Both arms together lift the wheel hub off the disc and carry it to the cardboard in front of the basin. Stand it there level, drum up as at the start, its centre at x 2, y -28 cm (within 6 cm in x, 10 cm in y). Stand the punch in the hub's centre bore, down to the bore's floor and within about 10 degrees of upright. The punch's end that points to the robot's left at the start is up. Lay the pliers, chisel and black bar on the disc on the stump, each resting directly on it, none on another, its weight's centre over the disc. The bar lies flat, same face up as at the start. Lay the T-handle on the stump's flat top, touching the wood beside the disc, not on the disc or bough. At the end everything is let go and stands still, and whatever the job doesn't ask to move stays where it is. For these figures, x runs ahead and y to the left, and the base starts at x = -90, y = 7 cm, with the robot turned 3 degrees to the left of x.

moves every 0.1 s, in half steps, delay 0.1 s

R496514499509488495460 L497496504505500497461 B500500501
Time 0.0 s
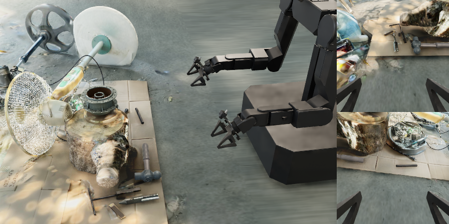C535 R529766707416554495485486598099e644741732 L549768573419555479484514598099e666742585

R496532499518478488460 L494490499507500491461
R490540513526474488460 L490482501509502491474
R485538518528474488479 L480466497509500495495
R488540512526474488495 L477460495509500495500
R489540508526474488500 L479462495511500495500
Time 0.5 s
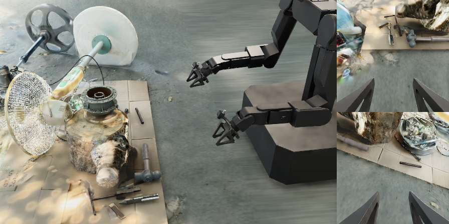C535 R528773705423562487464474589045e638738738 L550768576425565486488508599059e664742585

R490540511526474486500 L480466495509500495500
R490540515526474488500 L480468495509498495500
R488538516528474488500 L480468497511500495500
R490542515528474486500 L480466495511500495500
R488540514526474488500 L481466493509500493500
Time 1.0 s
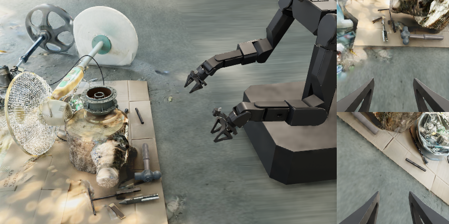C535 R526782704434573483440462570045e627732744 L548765578431572494490499599060e659741584

R488538516526474488500 L480466495509500493500
R489540521526476488500 L480466495509500495500
R489540521526476488500 L482470495511498495500
R491540519526476486500 L484472496509498493500
R491540519526476486500 L482472495509500493500
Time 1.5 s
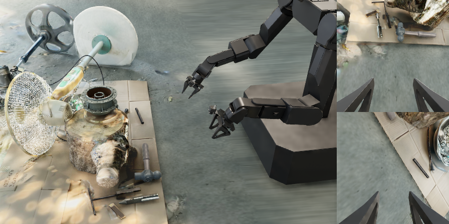C535 R524791703446582483421457544045e615726745 L546761579437578501491491599060e653740583

R487540520528474488500 L480472497511500493500
R489540521528474488500 L483476494511498492500
R492540517526476488500 L482478495511500492500
R493542505524476487500 L484482498511500492500
R496544497524474485500 L484484496510498489500
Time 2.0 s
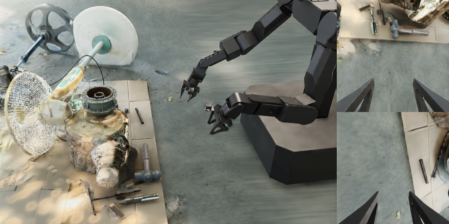C535 R522800706457590491410459514045e601718741 L544756581443582509492483598060e647738582

R494542499524474485500 L486484498512500490500
R493540507526476486500 L484482502514500490500e468484481
R494540513526476486500 L484484500512498490500e471482478
R496542512526476486500 L486486500508502489500
R498518516530478486500 L486484496508502489500
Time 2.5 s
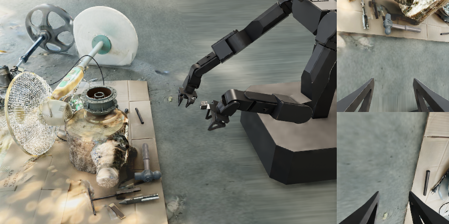C535 R520808704469595499406470483045e587710724 L542752584452585520491473596060e641736581

R492516515517486494500e464478410 L483492490
R504520517511500495500 L493508489e493500467
R505524523506502499500 L497510490e498502459
R501524524e498520502 L499506482494500497500
R497510520511490495500e492510489 L491494493503500496500
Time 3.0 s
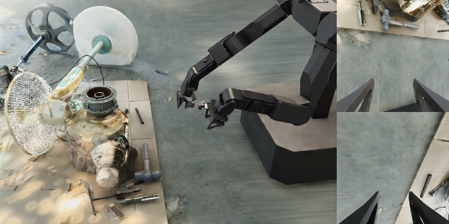C535 R519811703473596505407475472045e580707710 L542751584455587523490470595060e638735576

R502512516513490494500 L488488500
R490510501506496501500 L488488496e486496458
R489512492 L497500495e497496449
R494516497 L504504486492502499500
R492502499507488497500e492502475 L495490489500500498500
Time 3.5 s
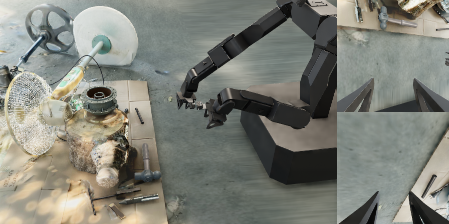C535 R520814705475596509408479466045e580709709 L541751585458587525490468594060e636735571

R499504510513490494500 L492484501
R485504504506496501500 L490486499e487486452
R490514499 Le496486441
R494522497 L506508485492502499500
R492508497508488497500 L499498490503500496500
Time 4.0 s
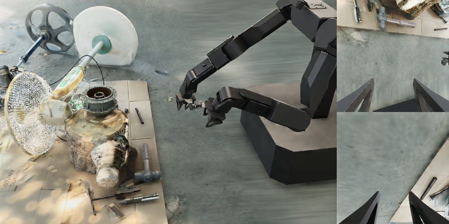C535 R520815706477597512409483462045e579711707 L540749585459587526490467594060e634733565

R492508499508488497500 L496496501
R485508490504492503500 L494498497e488484454
R488514486 L501506496e494480445
R493518493 L507508481490500497500
R493508507509488495500e493512489 L499496490501498496500
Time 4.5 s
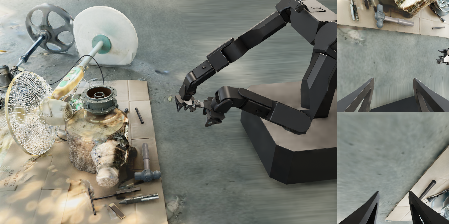C535 R519817705478596515411487456045e578714706 L539749585460587529490465593060e632732559

R495510518509490495500e493512489 L497498504
R486508514508496501500 Le490478458
R492516501 L502504500e493472449
R496520497e501514482 L506508483490502497500
R494502501508488497500 L502500484501498494500
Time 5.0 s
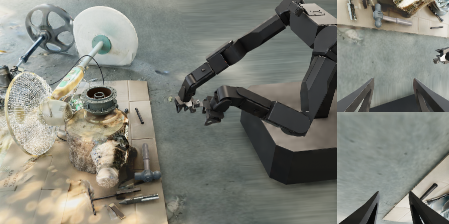C535 R519819706480596518413491452045e578716705 L539747586461587530490463593060e629729553

R494500503510488497500 L502504500505500493500e490478470
R486504496504494503500 L501502496e491470460
R487510494e497514495 L503504482492498497500
R491518509e497518492 L505506478
R493504519513492496500 L504506499503500492500
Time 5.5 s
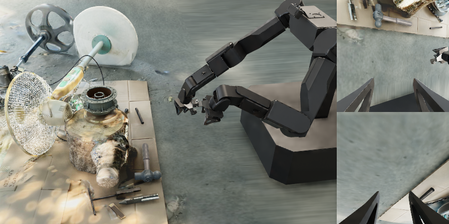C535 R518820705480596520416494446045e578719703 L538746586463587532490462592060e627726549

R494504503511490495500 L502502500503500494500e489470466
R485506490504494503500 L497500495e490460458
R491516491 L506510475492498497500
R496520499 L511512481
R521514483 L508510497501500492500e495474475
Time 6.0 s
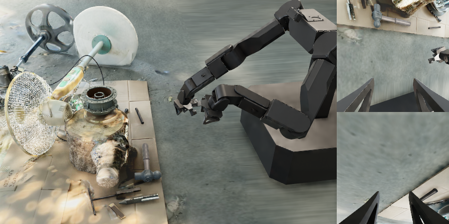C535 R518822707482595524418499443045e578722703 L537746586464587534490460591060e625723545

R547510468 L504500503505500491500e489458474
R562510450492494501500 L496490485501498492500
R557514458492494499500 L499494482501496494500
R548510444490492499500 L502510484499494494500
R549502450 L504514484499496494500e501464478
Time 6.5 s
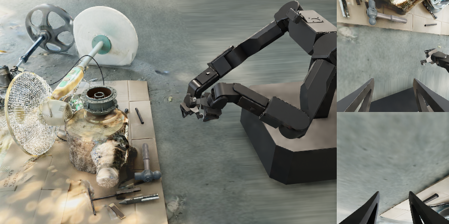C535 R528823701481595526418500443045e583731719 L537743589467586538491457590060e623718542

R558502446494498501500 L504512486501496494500e500458474
R552514473 L502508470493494495500
R552514477 L502506472497492495500
R552504477 L504510488
R564506459 L503508492e500472484
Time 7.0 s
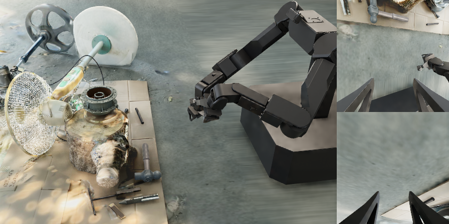C535 R537822692480594526418498442045e590738723 L538744588468587537490458590060e622714540

R555514469494500497500 L503506494e500468484
R553512465494500497500 L500502488
R552504457
R563506442492500499500e539538495 L499504506
R560514450492498497500e529530496 L499504504
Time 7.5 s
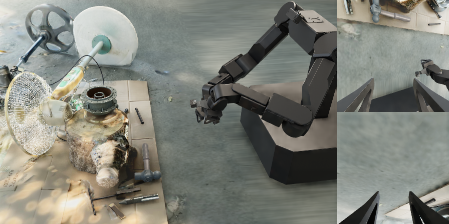C535 R549822686480594526417498444045e598746724 L538745587469588536488459590060e623710538

R531522478 L501502504e497480492
R520530489 Le497478492
R524536489 L499500492
R529538492 L501502496
R527534496
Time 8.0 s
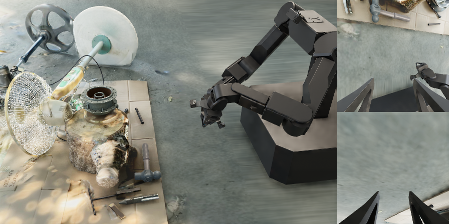C535 R554825680479595523418495443045e601749723 L538745587469588536488458590060e622708537

R523530497 L502504502
R521528497
R523528495e497504495
R523530495e497504495 Le499486494
R518522502 Le499484494
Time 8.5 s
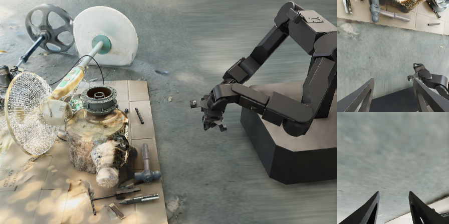C535 R557829678480595522418496443045e602750721 L538745588469588537488458590060e622708537

R507514507 L499498496
R506508503
R504508503
R504508503
R506508503
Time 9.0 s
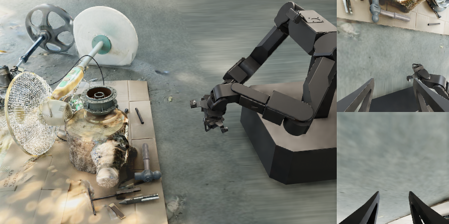C535 R558831678480595523418497443045e602750721 L538745587469588537488458590060e622706537

R504506501
R504504501
R504504501
R504504499
R504504499
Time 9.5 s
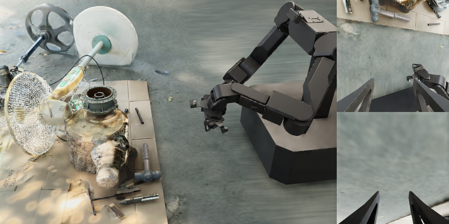C535 R558831678480595523418497443045e601750721 L538745587469588537488458590060e622706537

R504504499
R502504498
R504504499
R502504500
R502504500
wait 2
B505500498
B510500496
B515501495
B519501494
B521501494
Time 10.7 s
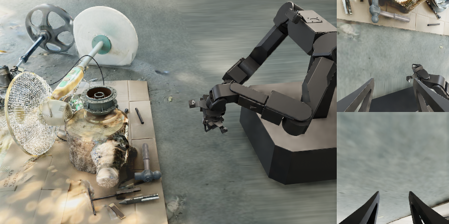C535 R557831678481595523418497443045e600750721 L536745587469588537488458590060e620705537

B521501493
B521501493
B520501493
B520501493
B520501493
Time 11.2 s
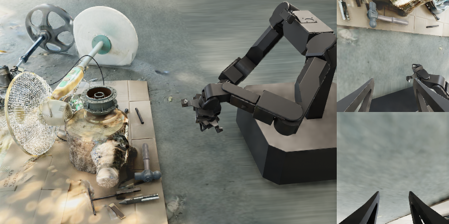C535 R551831680481595524417497444045e595750721 L529745589470588537490458590060e612705537

B520501493
B521501493
B521501493
B521501493
B521501493
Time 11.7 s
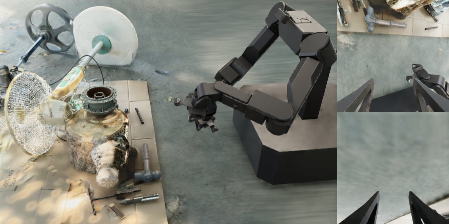C535 R545831681481595524416497446045e590750722 L521745591470588538491458590060e604705537

B520501493
B520501493
B520501492
B520501492
B521501492
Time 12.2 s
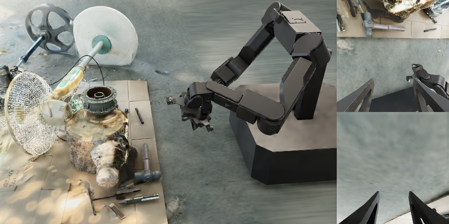C535 R540831683482595524415497447045e585750723 L514745593471588538493458590060e595705538

B521501493
B521501493
B521501493
B520501493
B520500493
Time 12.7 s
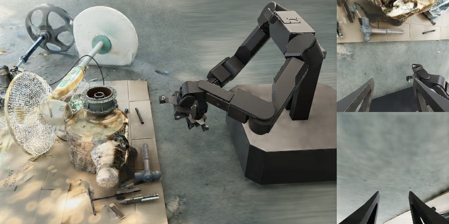C535 R534831684482595525414497449045e580750723 L507745595472588539495458591060e587705538

B520500493
B520500493
B521500493
B521500493
B521500493
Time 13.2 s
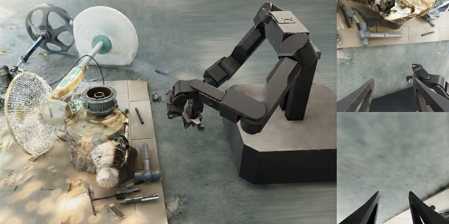C535 R529831686483595525413497450045e575750724 L500745597472588539496458591060e579705539

B521500493
B521500493
B521499493
B520499493
B520499493
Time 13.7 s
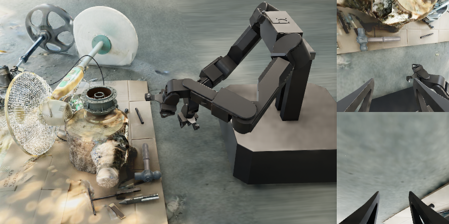C535 R523831688483595525412497452045e570750725 L492745600473588540498458591060e570705540

B520500493
B520500492
B521500493
B521500493
B521500493
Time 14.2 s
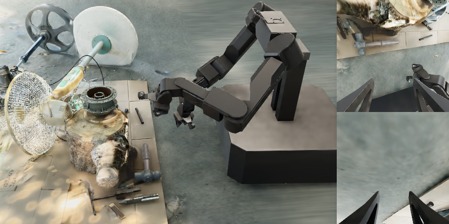C535 R517831690484595526412497453045e566750726 L485745602474588540500458591060e562705541

B521500493
B521500493
B521499493
B521499493
B521499493
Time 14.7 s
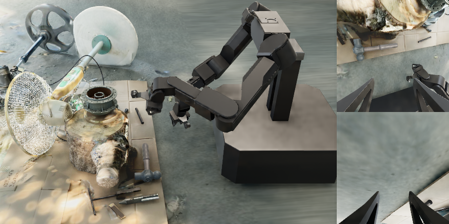C535 R512831692484595526411497455045e561750727 L478745605475588541501458591060e554705542

B520500492
B520500492
B520500493
B521500493
B521500493
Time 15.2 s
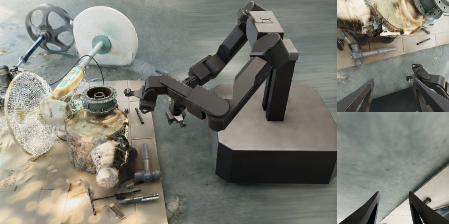C535 R507831694485595526410497457045e556750729 L471745608475588541503458591060e546705544

B521500493
B521500493
B521500493
B521499493
B521499493
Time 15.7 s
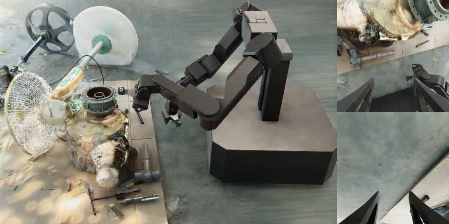C535 R501831696485595527409497458045e551750730 L464745611476588542504458591060e538705546

B520499493
B520500493
B520500493
B521500493
B521500493
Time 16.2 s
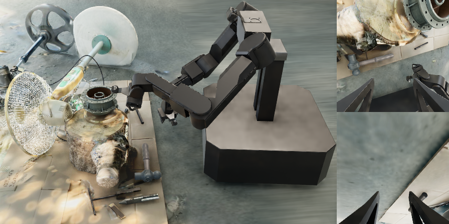C535 R496831699486595527408497460045e546750732 L457745614477588542506458591060e530705547

B521500493
B521500493
B521500492
B521500493
B521500493
